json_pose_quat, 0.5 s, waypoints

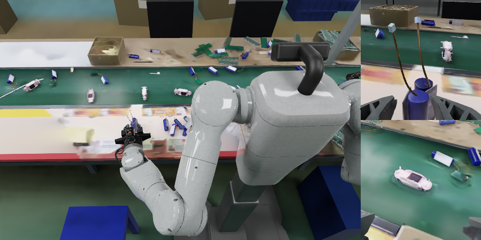R 365 -416 148, 77 28 -57, 36 -93 2, 79. L 223 501 69, 96 18 -23, 19 -98 2, 30. Camera -407 294 886, 63 -1 -78, -1 -100 0
{"right": {"position": [0.365, -0.416, 0.148], "rotation": [0.075, -0.870, -0.168, -0.457], "gripper": 0.079}, "left": {"position": [0.223, 0.501, 0.069], "rotation": [0.050, -0.781, -0.081, -0.618], "gripper": 0.030}}

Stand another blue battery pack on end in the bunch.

{"left": {"position": [0.240, 0.459, 0.118], "rotation": [0.035, -0.883, -0.083, -0.460], "gripper": 0.034}}
